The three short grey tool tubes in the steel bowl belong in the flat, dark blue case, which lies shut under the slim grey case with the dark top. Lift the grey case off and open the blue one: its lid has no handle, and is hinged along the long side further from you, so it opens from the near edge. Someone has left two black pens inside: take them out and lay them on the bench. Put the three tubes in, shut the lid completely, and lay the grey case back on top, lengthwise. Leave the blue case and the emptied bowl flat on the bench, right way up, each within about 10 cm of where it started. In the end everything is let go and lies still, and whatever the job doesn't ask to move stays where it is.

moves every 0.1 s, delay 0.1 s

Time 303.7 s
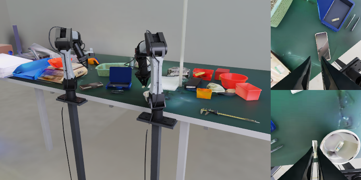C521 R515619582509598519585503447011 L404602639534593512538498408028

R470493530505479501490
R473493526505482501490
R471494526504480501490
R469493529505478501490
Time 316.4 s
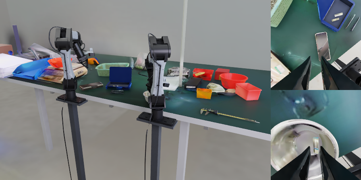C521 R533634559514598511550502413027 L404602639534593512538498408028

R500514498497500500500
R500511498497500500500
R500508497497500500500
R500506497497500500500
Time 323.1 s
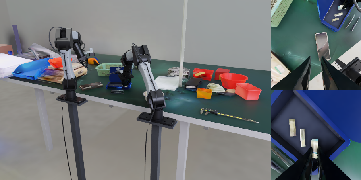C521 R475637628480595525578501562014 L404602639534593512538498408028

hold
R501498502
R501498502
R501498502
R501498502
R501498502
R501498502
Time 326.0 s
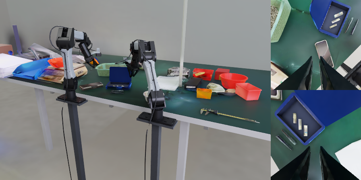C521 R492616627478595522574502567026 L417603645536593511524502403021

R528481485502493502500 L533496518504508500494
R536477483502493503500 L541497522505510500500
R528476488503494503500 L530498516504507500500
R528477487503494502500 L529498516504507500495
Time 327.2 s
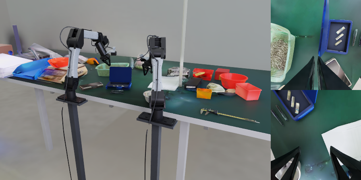C521 R522609619473595518564504577084 L447603659540591509498510401011

R510479492504495502506 L518499508503506500490
R508478493505496502500 L517499506503506501490
R509477495505497502500 L516500505502505501500
R508477495505498502500 L514500504502505501500
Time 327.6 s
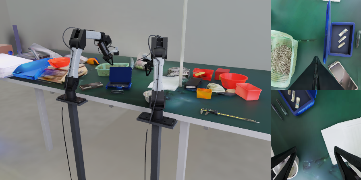C521 R526609617472595516561504579097 L452602662541591509493513401000

R507477496505498502500 L513501504502504501500
R506477496505498502500 L512501504502504501500
R507477496505498502500 L513500504502504501500
R505478497505499502500 L511501503501504501500
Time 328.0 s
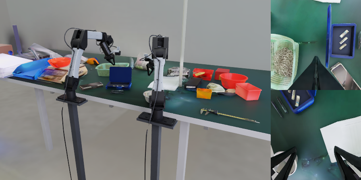C521 R529608616471594516559504580097 L454603664541591509491514401000

R503479497505499502500 L508501502501503501500
R500480498504500502500 L506501501
R499480498504500501500 L506500500
R499480498504500501500 L506500500
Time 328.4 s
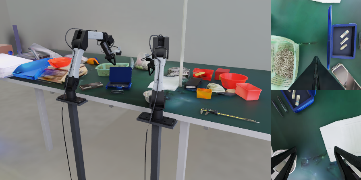C521 R530607616471594516559504581097 L455603664541591508489514402000

R499481498504500501500 L505500501
R499483499504500501500 L504501500
R500488499503500501500 L502501500
R500495499
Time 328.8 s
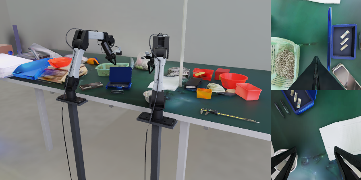C521 R530603616470593520559502581097 L457603664541591509488515402000

hold
R500502500
R500502500
R500502500
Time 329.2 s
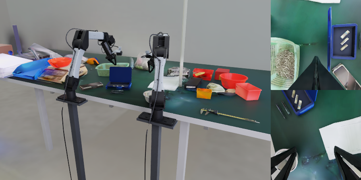C521 R530602615469593520559502581097 L457603664541591509487515402000

R500502500
R500503500
R500503500
R500502500
R500502499
R500502500
R500502500 L504512495
R500502500 L508524490
R500502500 L510529476
L508523465498499500500
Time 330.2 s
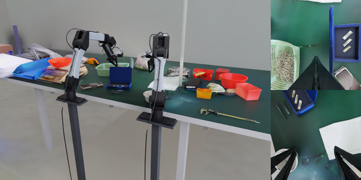C521 R530602615469593520559502581097 L460608664541591509486516402000

L506501459
L504484455501497497500
R500502500 L502485462499497497500
L499491462498497499500
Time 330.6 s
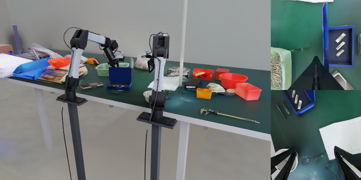C521 R530602615469593520559502581097 L463610652541591509484517403000

L495499459497496501500
R500502500 L495502464497497501500
L496506463497497502500
L495511462497496504500
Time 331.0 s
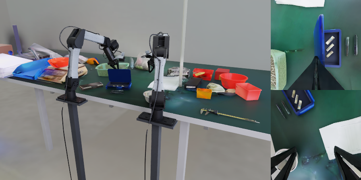C521 R530602615469593520559502581097 L464610642540591508484516403000

L494511466496496504500
L495515468496496506500
L494521468495495507500
L494520471496496507500
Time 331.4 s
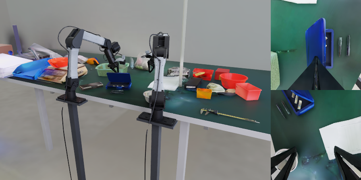C521 R530602615469593520559502581097 L464614632534594506484512402000

L494524475495496507500
L494524480496496507500
L493527481495496508500
L494529484495496508500
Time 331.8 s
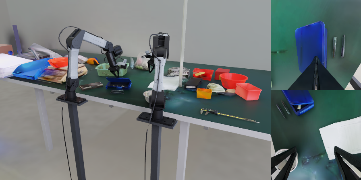C521 R530602615469593520559502581097 L464619625528596503484508402000

L493529488495496508500
L493527490495497507500
L493521493497497505500
L493518494497497505500
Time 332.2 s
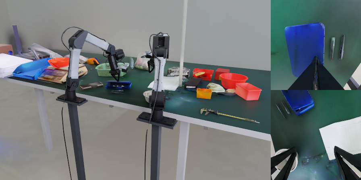C521 R530602615469593520559502581097 L465625622522598500485503401000

L493517494498498505500
L493519494497498505500
L493518494498498505500
L493517495498498504500
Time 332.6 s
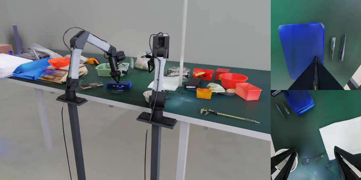C521 R530602615469593520559502581097 L465628622519598498485501401000

L493516495498498504500
L493514495498498503500
L493512495498498503500
L493510496499498503500
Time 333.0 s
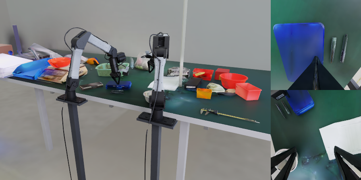C521 R530602615469593520559502581097 L465630621518598498485500401000

L493510496499498503500
L493509496499498503500
L493509496499498502500
L493508496499498502500
L494505497
